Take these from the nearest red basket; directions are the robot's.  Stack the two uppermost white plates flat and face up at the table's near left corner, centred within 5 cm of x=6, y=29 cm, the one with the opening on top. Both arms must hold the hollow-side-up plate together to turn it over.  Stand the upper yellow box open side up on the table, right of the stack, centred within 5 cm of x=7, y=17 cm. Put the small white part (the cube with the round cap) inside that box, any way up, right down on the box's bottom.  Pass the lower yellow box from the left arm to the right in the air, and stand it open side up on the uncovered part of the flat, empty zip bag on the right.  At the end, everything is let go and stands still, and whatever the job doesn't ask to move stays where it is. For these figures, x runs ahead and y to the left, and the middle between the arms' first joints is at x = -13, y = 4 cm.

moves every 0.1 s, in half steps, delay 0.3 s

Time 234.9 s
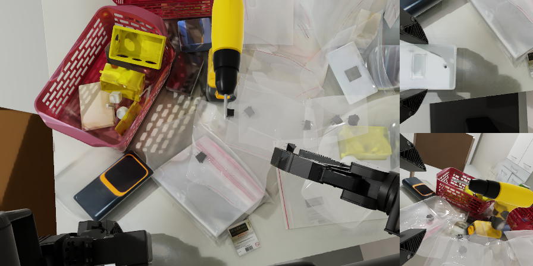C573 R531668296424548544559579518086e608645197 L460704257525597503511500401070e393592218

hold
hold
hold
hold
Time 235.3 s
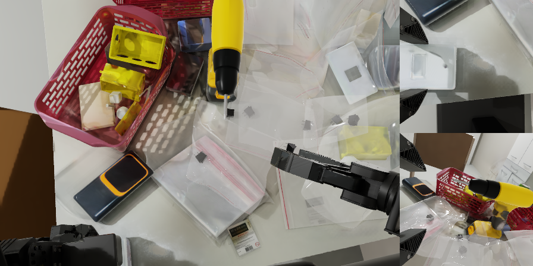C573 R531668296424548544559579518086e608645197 L454704256525597503512500401069e392590209

L498514502500498498490
L496530502
L496536498
L500532494496500498490
L502518494
L500506496
hold
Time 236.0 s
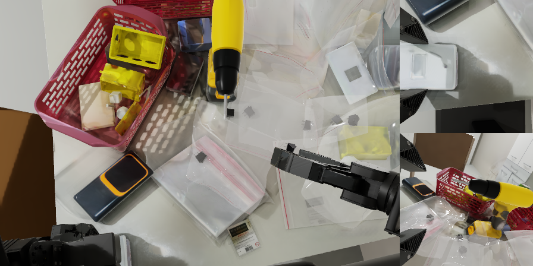C573 R531668296424548544559579518086e608645197 L454709257526596504513500401069e392591211

hold
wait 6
L500500500500500500519
L500498500500500500519
L500496500500500500517
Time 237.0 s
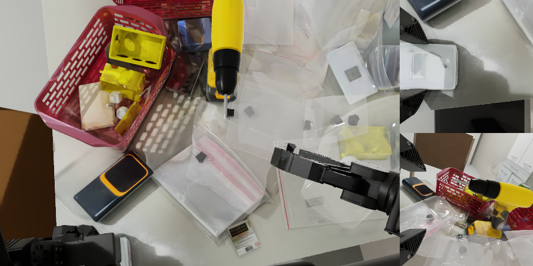C573 R531668296424548544559579518086e608645197 L454710256527596503513499401069e392591212

L498496502500500500507
L497468510
L497440518
L502418554512504499500
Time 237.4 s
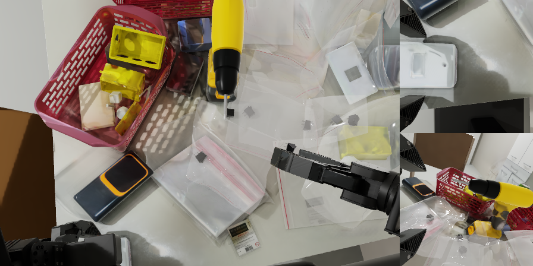C573 R531668297424548544559579518086e608645197 L454710256527596502513499401088e392591211

L504410581518508497500
L506420609524512496500
L507436623526514496500
L507446627526514496500
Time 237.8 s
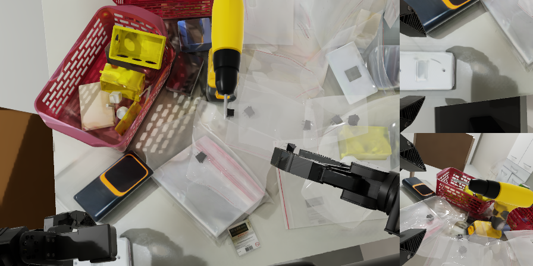C573 R531668297424548544559579518086e608645197 L455696263528596505510502401088e392589208

L509446625526514496500
L509446627526514496500
L509446627527514494500
L509452629527514494495
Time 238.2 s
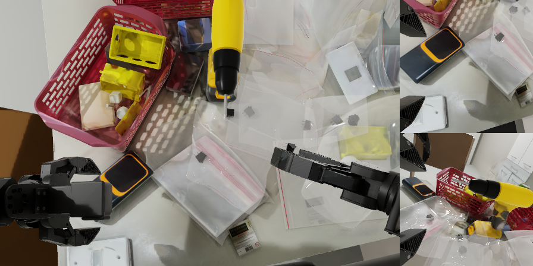C573 R531668297424548544559579518086e608645197 L458685286533593518500519402088e392587213

L507458629526514496495
L508472631528516496495e514518561
L506482633529516494500e517528563
L509500625525514494500
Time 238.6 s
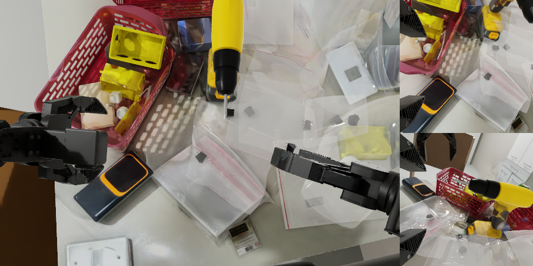C573 R531668297424548544559579518086e608645197 L460676308539587529492534406086e393587223

L507508625524514496500
L504508603518512495500
L500510580514508497500
L497506544508502499500
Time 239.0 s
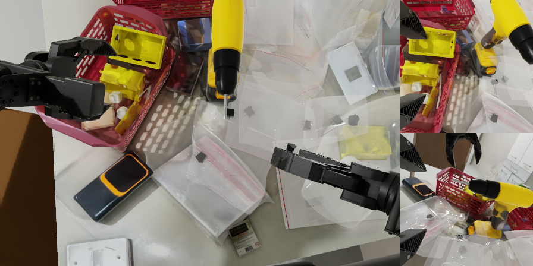C573 R531668297424548544559579518086e608645197 L463673334547579540483552416082e397590236

L497502514e504512504
L496500502
L496500502
L496500502
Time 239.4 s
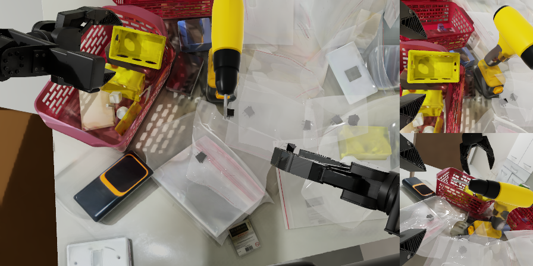C573 R531668297424548544559579518086e608645197 L464674347551574544480559422082e401593246

L496500502
L496500502
L496500502
hold
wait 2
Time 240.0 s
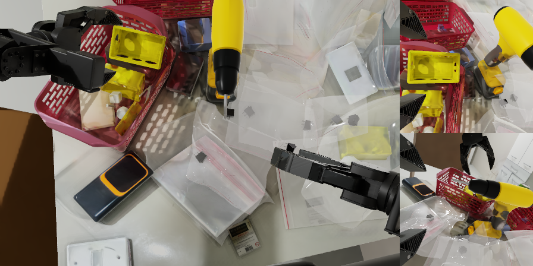C573 R531668297424548544559579518086e608645197 L464675347551574544481559422082e401594246

hold
L513518509
L527538518500500502500
L539550521
L537552521498500502500
L527546518
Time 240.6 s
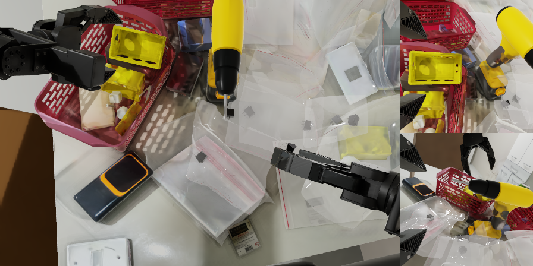C573 R531668297424548544559579518086e608645197 L465676349550574544481560422082e403595247

L523536516
L512522507
L508510501
L502504498
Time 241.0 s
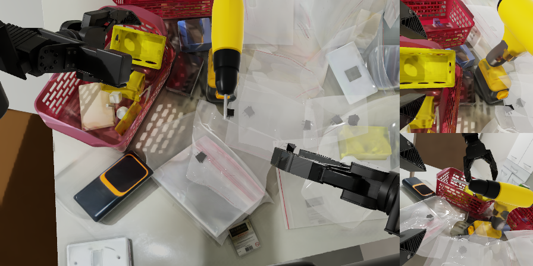C573 R531668297424548544559579518086e608645197 L471685354549575544480559422082e408599254

L502504498
L504504498
L504504498
hold
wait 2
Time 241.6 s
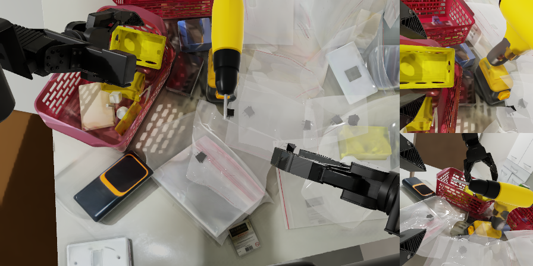C573 R531668297424548544559579518086e608645197 L472687354549575544480559422082e409600255

L500500500500500500460
L500500500500500500460
L500500500500500500466
L500500500500500500485
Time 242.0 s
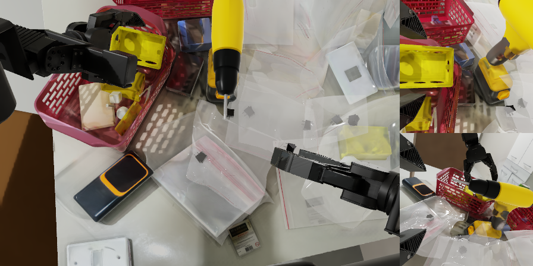C573 R531668297424548544559579518086e608645197 L472687354549575544480559422076e409600255

L500500500500500500486
L500500500500500500486
L500500500500500500486
L496478496
L491458491
L491430481
L496416470
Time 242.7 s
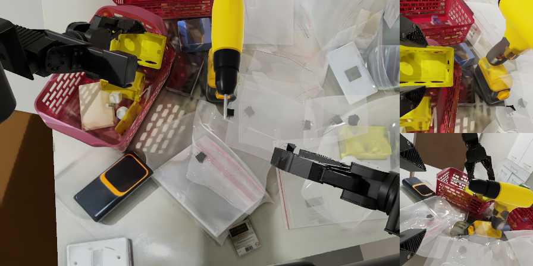C573 R531668297424548544559579518086e608645197 L472686353549575543480558421056e408599254

L502424470
L502440478
L501466488
L498482498
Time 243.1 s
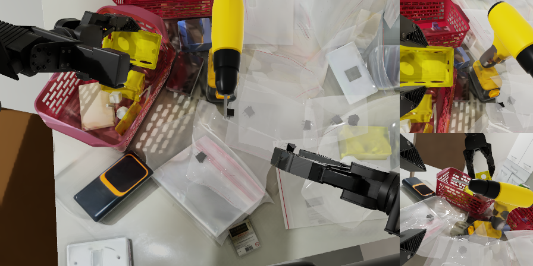C573 R531668297424548544559579518086e608645197 L471674347549576543480558421056e403595249

L498494502
L498494502
L500494502
L498494502
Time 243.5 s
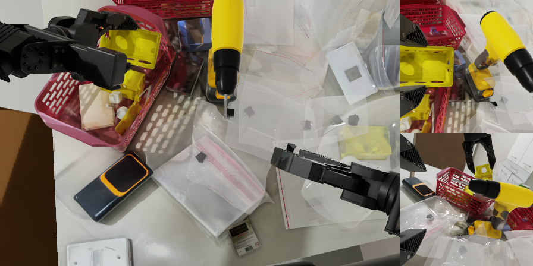C573 R531668297424548544559579518086e608645197 L471670346549575544480559422056e401593246

L498494502
hold
hold
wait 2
L506504472496488494490
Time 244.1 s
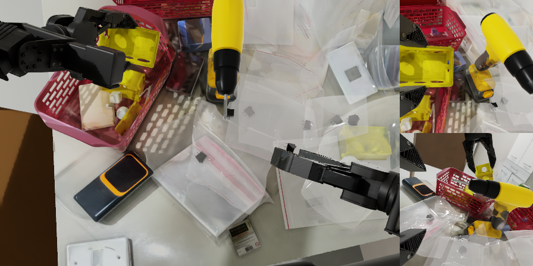C573 R531668297424548544559579518086e608645197 L471669346549575544480559422056e400592244

L510506447493476485490
L519514409490466477490
L522518391488458473490
L527522380486456471490
L527520380488456471490
L525520380486456473490
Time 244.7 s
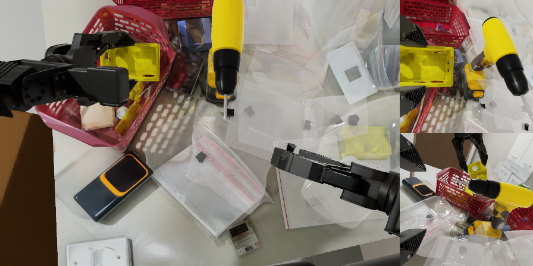C573 R531668297424548544559579518086e608645197 L473670332548570552509555417056e396592234

L523524379484456475490
L523530379480456478490
L523538379473454482490
L525542383469456488490
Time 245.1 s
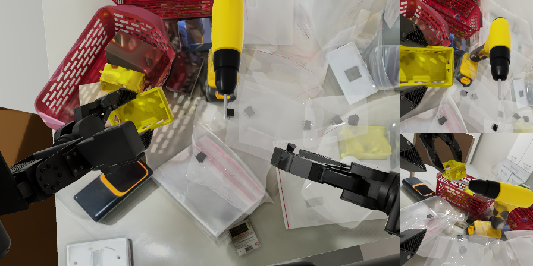C573 R531668297424548544559579518086e608645197 L477673310543566562547543423056e393593221

L524544387465460491490e507536509
L524546395462462495490e513548519
L523548401460462497490
L525552404460464497490
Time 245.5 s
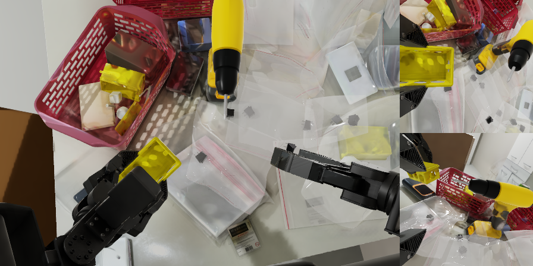C573 R531668297424548544559579518086e608645197 L480681287528575560574523437056e394597219

L521552407460462499490
L514572425470474500490
L512588451484488499490
L502578470492496499490
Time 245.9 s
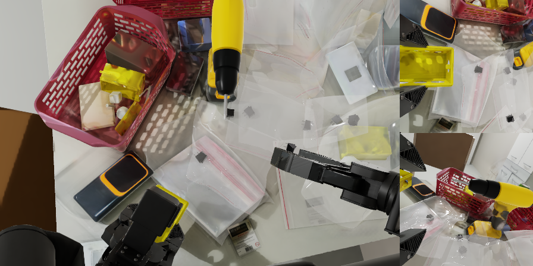C573 R531668297424548544559579518086e608645197 L484690268514589543590507457056e397606223

L503556480
L501528492
L503512492
L502504496
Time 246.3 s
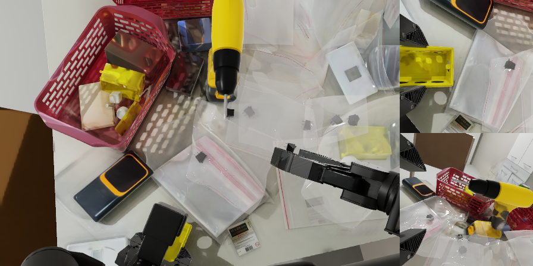C573 R531668297424548544559579518086e608645197 L485704263512592538592503462056e400613224

L502502496
L502502496
L502502496
L500502496
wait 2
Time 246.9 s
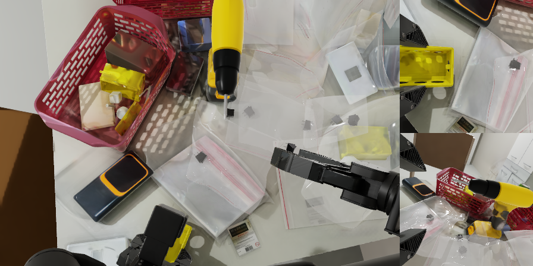C573 R531668297424548544559579518086e608645197 L485705262513592538592503461056e400614224

hold
L500500498500500500520
L500498498500500500520
L500496500500500500517
L500494500500500500507
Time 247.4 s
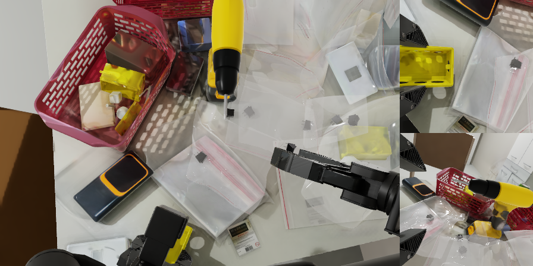C573 R531668297424548544559579518086e608645197 L485705262513592537592503461057e400614224

L494468494
L491442487
L483420515500496500500
L473410544500492500500
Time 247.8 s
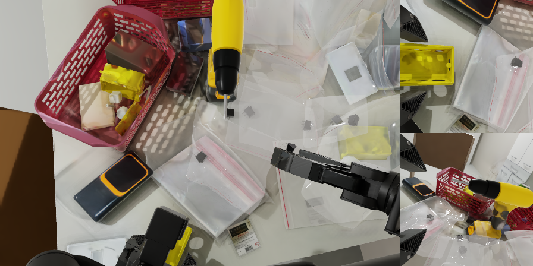C573 R531668297424548544559579518086e608645197 L485703260513592537592503461075e399612224

L463422594504488500493
L459444617504486500493
L456454631504486500490
L458452629504486500493
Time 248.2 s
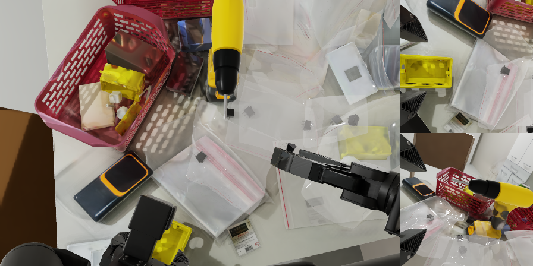C573 R531668297424548544559579518086e608645197 L481688265511593534594501465074e396604224

L456454629504486500491e509496537
L459456627502486500494e513502541
L457474623500484498492
L455488625500482500494
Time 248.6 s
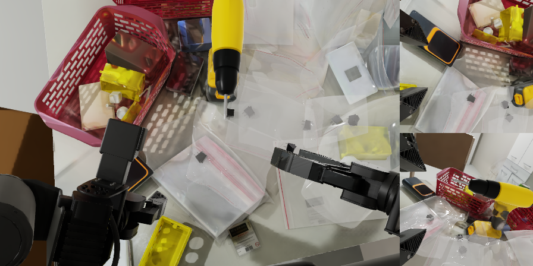C573 R531668297424548544559579518086e608645197 L473681286508593535596501474064e396600230

L455512619500484500492
L458528613500486500495
L463534588500488500495
L473530566500490500500e524522532
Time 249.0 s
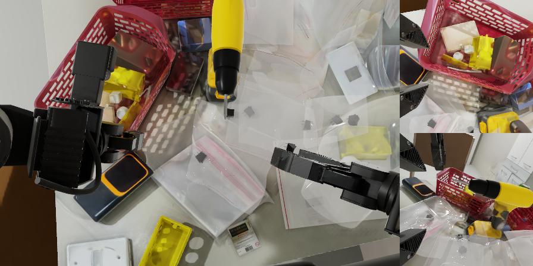C573 R531668297424548544559579518086e608645197 L464679313505594535599500485055e400602239

L486516533e515516515
L497504512
hold
L504498502
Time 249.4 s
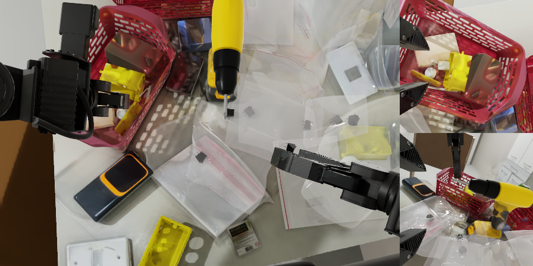C573 R531668297424548544559579518086e608645197 L458685326502594534600501492051e404604246

hold
hold
hold
hold
L501520508500500500493
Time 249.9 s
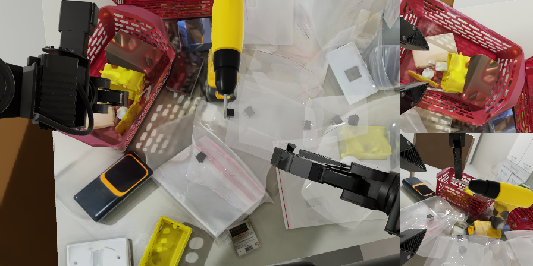C573 R531668297424548544559579518086e608645197 L458685326502594535600500492050e405605247

L501542516500500500493
L501562520498500500487
L500570522498498500490
L503564520498498500490
L503556516498500500494
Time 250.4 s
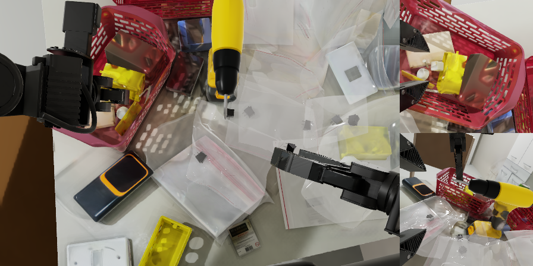C573 R531668297424548544559579518086e608645197 L458691330503594535600500491043e407608249

L501544512
L499536510
L500522504
L500508500
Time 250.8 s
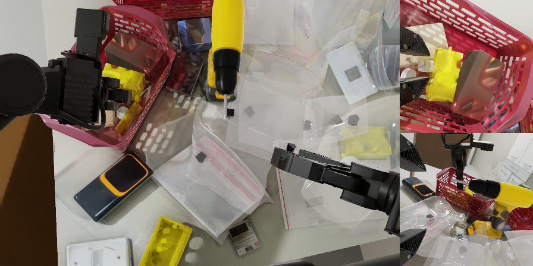C573 R531668297424548544559579518086e608645197 L458701333503594535600500492034e411611252

hold
hold
hold
L500502500500500500467
